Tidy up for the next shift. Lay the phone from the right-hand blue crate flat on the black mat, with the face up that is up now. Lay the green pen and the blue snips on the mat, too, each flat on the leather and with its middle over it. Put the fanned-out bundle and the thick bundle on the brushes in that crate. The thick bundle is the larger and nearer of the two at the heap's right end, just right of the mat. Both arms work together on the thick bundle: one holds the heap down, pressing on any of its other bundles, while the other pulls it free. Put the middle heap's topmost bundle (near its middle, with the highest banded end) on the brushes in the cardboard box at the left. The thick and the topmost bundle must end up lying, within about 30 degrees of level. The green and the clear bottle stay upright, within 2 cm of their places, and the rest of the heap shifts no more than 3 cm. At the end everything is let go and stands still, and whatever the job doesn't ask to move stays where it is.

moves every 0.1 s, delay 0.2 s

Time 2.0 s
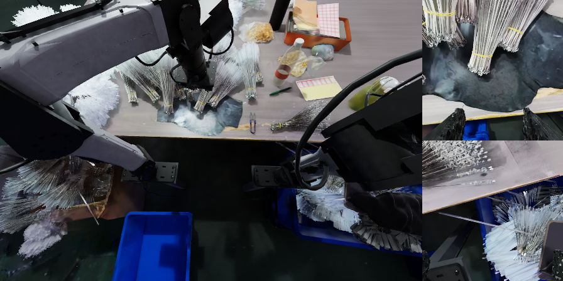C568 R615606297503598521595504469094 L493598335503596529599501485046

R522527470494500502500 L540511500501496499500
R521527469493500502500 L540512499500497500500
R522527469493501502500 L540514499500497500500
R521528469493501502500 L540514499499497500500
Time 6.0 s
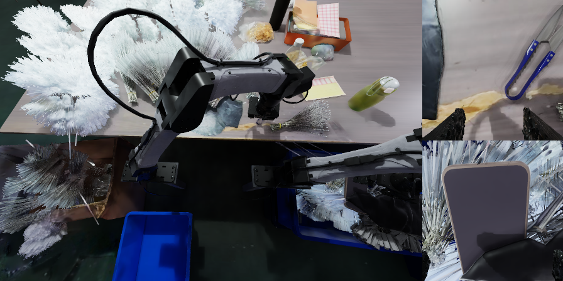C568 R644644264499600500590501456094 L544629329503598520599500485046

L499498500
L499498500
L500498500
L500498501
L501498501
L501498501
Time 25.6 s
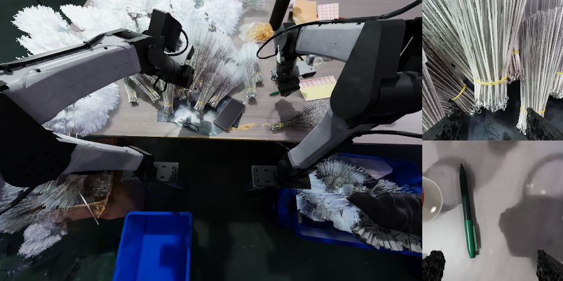C568 R575626361539590518525508404050 L474605356520582553593501463063

R497511527505502501492 L500533510496500502500
R497510523506502501500 L499534508496500502500
R497509518505502501500 L499532506496500502500
R497509514505502501500 L499530504497500503500
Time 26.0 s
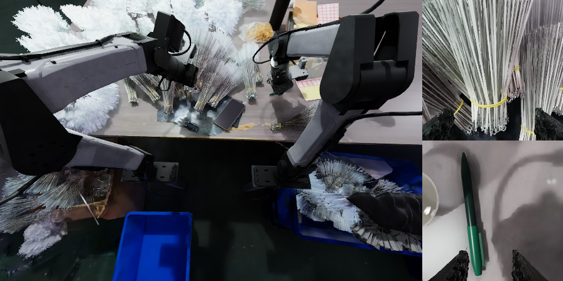C568 R574634366540590516525507403035 L476609361520582554593501464063

R497504511505502501500 L498526501496501503500
R497504509504502501500 L497525500496500503500
R497506507503502501500 L497525499496501503500
R497507504502502501500 L497525498496501503500
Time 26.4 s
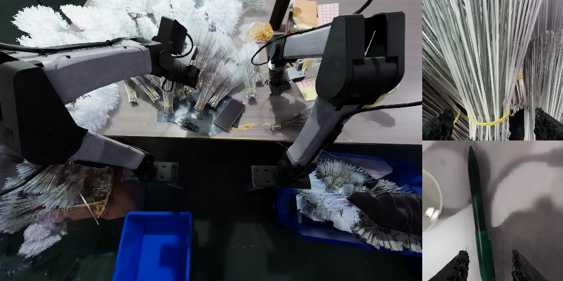C568 R574636368539590518525508404035 L477612364520581555593501464063

R497508503 L496526498496500503500
R497508502 L496527498495500503500
R497507501 L496526497495501504500
R497508500 L495525496495501504500
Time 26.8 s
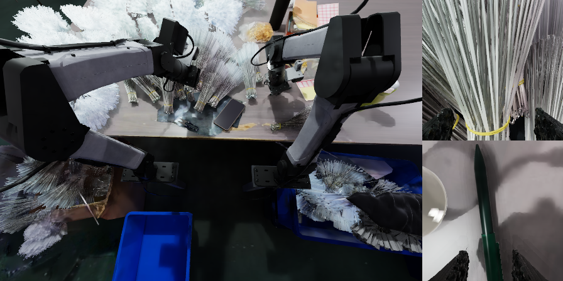C568 R574638370539590519525509404035 L477613365521581555593500464063

R497508500 L495523496495501503500
R497507500 L495522495495500503500
R497505499 L495523494495501504500
R497503499 L495523494495501504500
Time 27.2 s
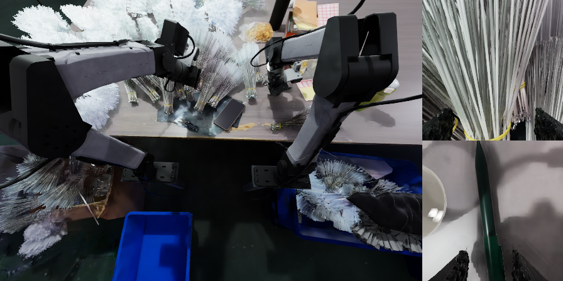C568 R574640370540590519525509404035 L478614366521581555593500464063

R497503499 L495522494495501504500
R497503498 L495519494495500503500
R497503498 L496511496497500502500
R498503498 L497504499
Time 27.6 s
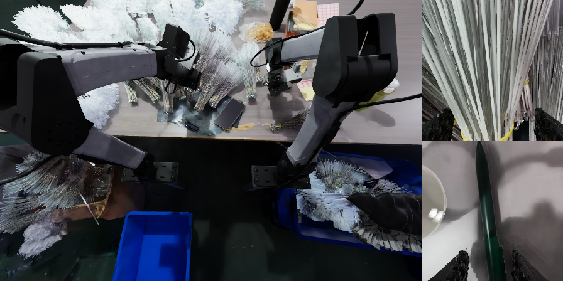C568 R574640370540590519525510404035 L477619364519583552593501464063

R499503498
R499503498
R499503498
R499503498
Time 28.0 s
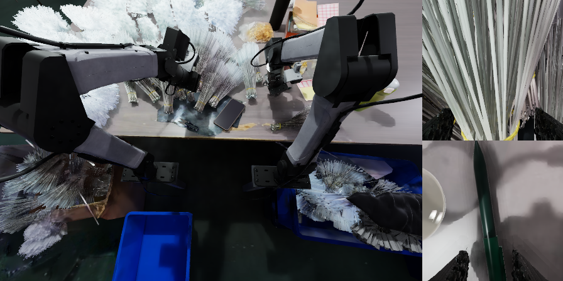C568 R574640370540590519523511403035 L476619364519584552593501464063

R499503498499500500465 L500501499500500500460
R499503499499499500465 L500501499500500500460
R499502500500499501486 L500500499500500500460
R498502500500499501489 L500500499500500500460
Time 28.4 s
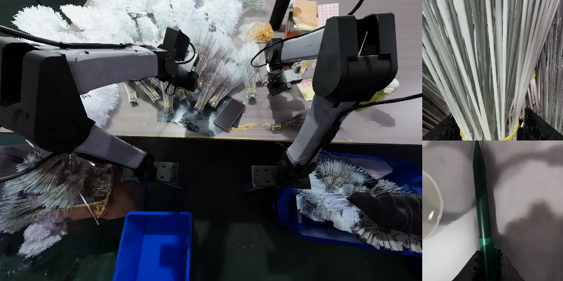C568 R575640370540590519522511403012 L476619364519584552593501464048

R498502500500499501489 L500500499500500500460
R498502500500499501489
R499502500
R499502500
R499502500
R498502500
R498502500
R498502500
R498502500
R498502500
R499492497 L500491501
R500481495 L501482503
R499468490 L502475504
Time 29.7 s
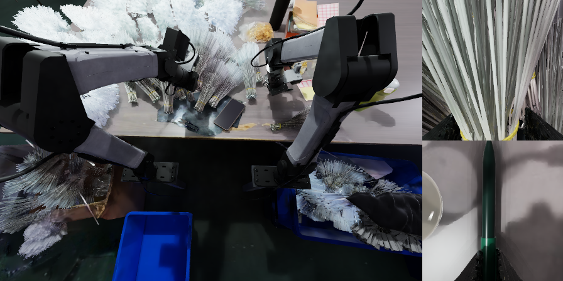C568 R575640370540590519522511403012 L476619364519583552593501464048

R497454487 L502469506
R496444485 L503467508
R488437481502495501490 L502457508503500499490
R480436476502490501490 L500448508504500499490
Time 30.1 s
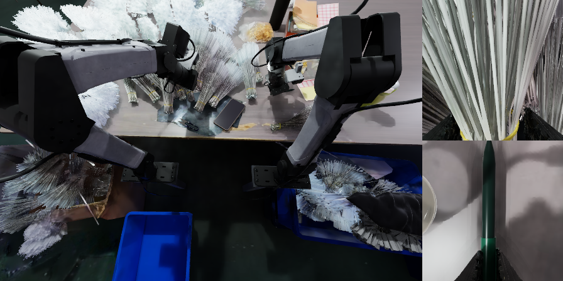C568 R575635366540590517522508403012 L476617363517586548593502463048

R475442476502488501490 L497439504505500498490
R476450475501488501490 L493434500506500497490
R481463476499489500490 L490437495507500497490
R481470474498489500490 L487436491507500497490
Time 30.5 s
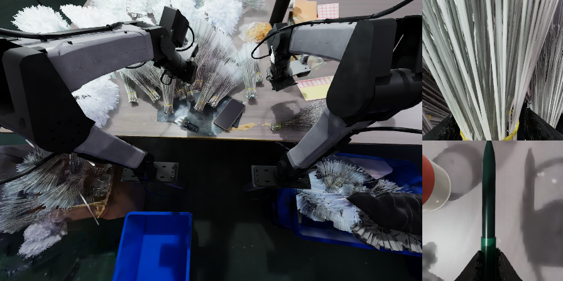C568 R569621361538589523529512405012 L475608363516587546593502464048

R479472473498489500490 L485435489507501496490
R480472475499490500490 L486439490507501496490
R476471474500489500490 L481442488507500496490
R473472472500489500490 L477446485507499496490
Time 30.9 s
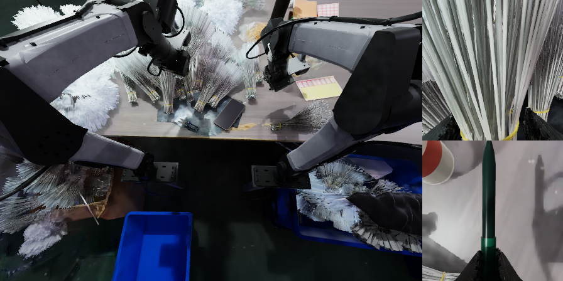C568 R562616355537590524538509408012 L469596359515587547594502465048

R480476476500491500490 L483455489506499497490
R478478477500489500490 L480458488507493496490
R475479476500487500490 L477460487507488496490
R467481474500483499490 L467461484507483495490
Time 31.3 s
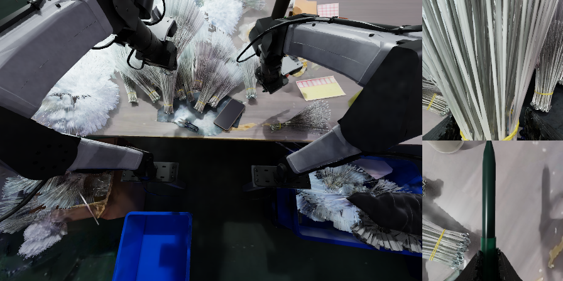C568 R554612350534590527548508413012 L462589355514587547595502468048

R462481473501481499490 L461461484508479495490
R464484475501482499490 L459465484508478495490
R465486477501483499490 L459469484508479496490
R466486479501484499490 L458473484507479496490
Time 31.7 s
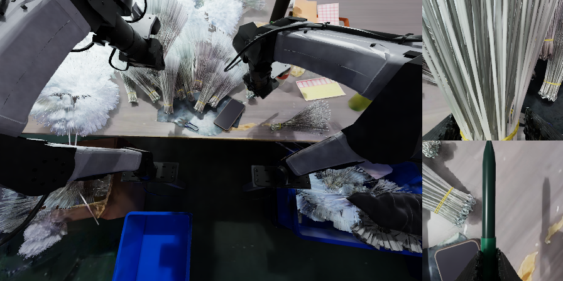C568 R540611344528590532565506424012 L451584349508587548599500484048

R466487479501484499490 L458476483507480497490
R465487480501484499490 L459479482506480497490
R465488482501484499490 L461481482506481497490
R464489484501484499490 L461483482505481497490
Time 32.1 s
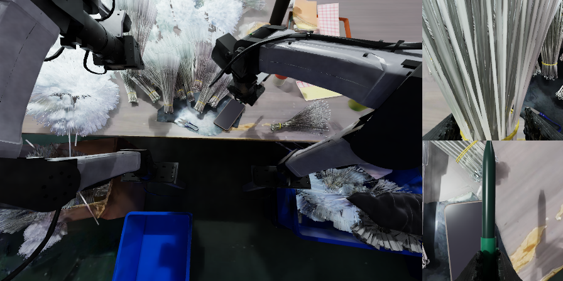C568 R527611337522591536578505438012 L437581343498587550600499505048

R462489486501484499490 L462484482505482497490
R460487487502484500490 L464484482505483497490
R459487488502482500490 L466482483506484498490
R459488488502481500490 L466481483506486499490
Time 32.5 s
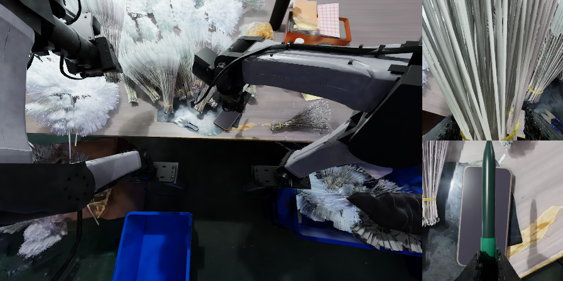C568 R515613331518591538588503453012 L422580337489588547596497529048

R459494489502481500490 L466479484507486499490
R458499490502481501490 L464478484507486500490
R458502492502481502490 L465476486507487501490
R464509496502486503490 L465476488507488502490
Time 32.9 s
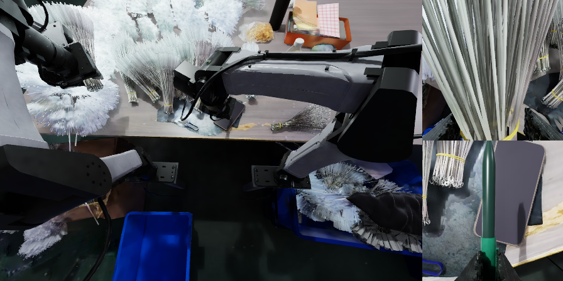C568 R503615325513591540595499469012 L409581329482589542587495549048

R471515499502491504490 L464479489507488502490
R480520501502495504490 L463483489506487502490
R488523500502496503490 L462484488506487502490
R491518500502497503490 L461484488506487503490
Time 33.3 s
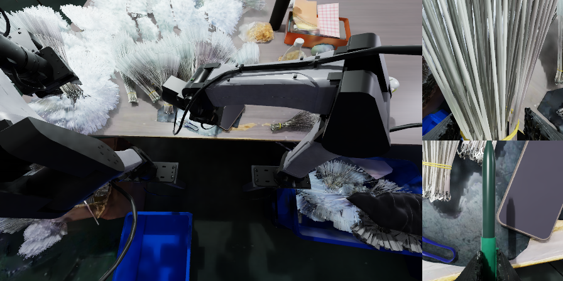C568 R496623324510591541598499478012 L397580322476589538576493565048

R490511501502497504490 L460484488507486503490
R489506502502497504490 L460484489507487504490
R490503502502498504490 L458485490508487505490
R492502501501498503490 L456486490508488506490
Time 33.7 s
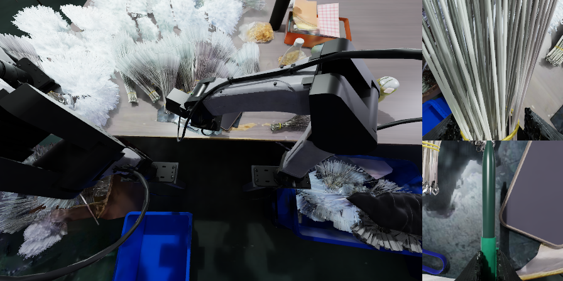C568 R496630323509591541598500478012 L386583314473591531562492578048

R493501501501498503490 L454487490508488507490
R494501500501497502490 L453489489508488507490
R494502500501498502490 L453490489508488508490
R494502500501498502490 L453491488507488508490
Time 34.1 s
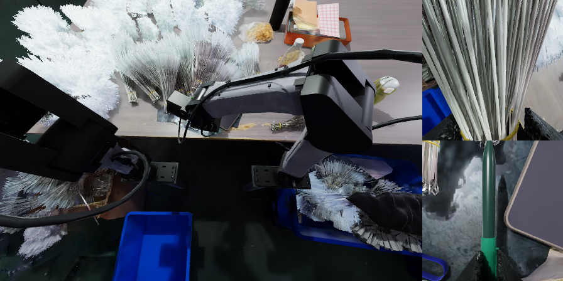C568 R495633324508590542598501478012 L376587306472592526547490588048

R494502500501498502490 L453493488507488508490
R494501500501497502490 L453496486507487507490
R494501500501498502490 L453497486507486507490
R494501500500498502490 L453497485506486507490
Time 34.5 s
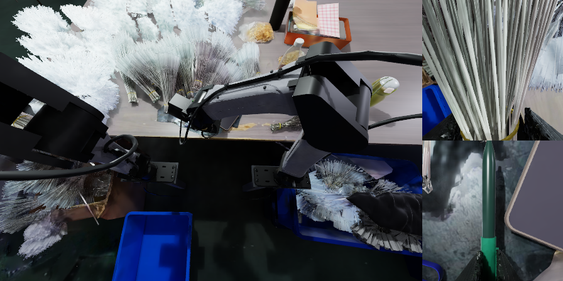C568 R495635324508590542598501478012 L365591299470593522534488593048

R494501500 L452498485506485507490
R494501500500498502490 L451499483505484507490
R494502500500498502490 L450498482505483508490
R494500500500498502490 L449497481504483509490
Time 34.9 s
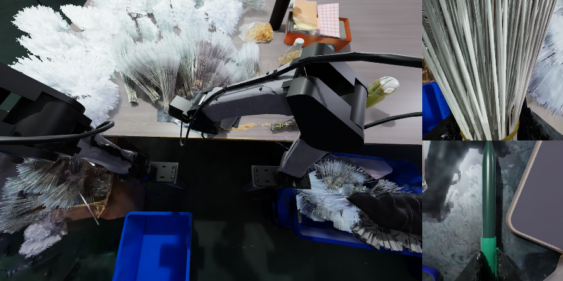C568 R495637324508590542598501478012 L356598292471594519519487597048

R494497499500497502490 L448497481504482509490
R495495499500497502490 L447499480503482509490
R495495499 L448502479502481509490
R494494499 L450506479501481509490
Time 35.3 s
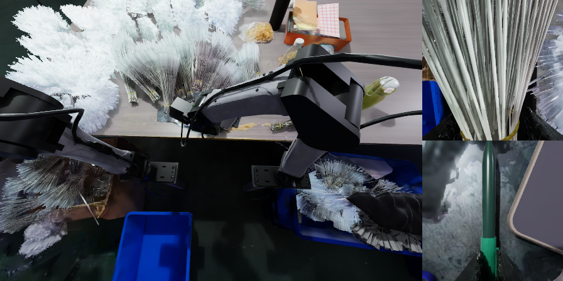C568 R495639324508590542598501478012 L347605286471594516503484599048

R494493499 L451507479500481509490
R494493500 L451509480500485509490
R494493500 L451511480500489508490
R495493500 L452513481501493509490
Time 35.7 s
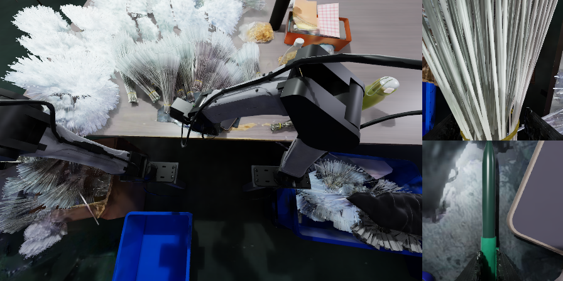C568 R495639324508590542598501479012 L339615281472595513488483598048

R495493500 L453514482501495509490
R496493501 L456516485501496509490
R496493502 L457517487500497509490
R496493502 L458519490501498509490
